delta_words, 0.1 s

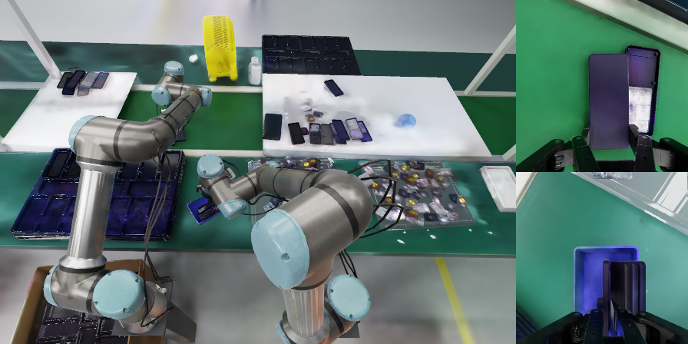R -154 977 532, -11 98 15, 58 19 -79, 13. L -370 1023 976, -17 98 -6, -93 -18 -31, 52. Camera 1039, 2 82 57, 100 -3 0

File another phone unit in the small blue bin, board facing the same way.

R right 5 up 10 near 6 open 10 L up 14 close 17
